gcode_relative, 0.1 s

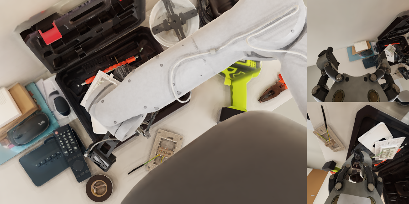R 330 6 96, 1 -3 -100, 95 31 0, 14. L 458 350 343, 79 -21 -58, -25 -97 1, 121. Camera 193 18 1012, 16 -10 -98, -54 -84 0

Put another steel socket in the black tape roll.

T1 G91 G1 X13.1 Y-22.0 Z0.5 A0.1 B-0.3 C0.5 S14.0
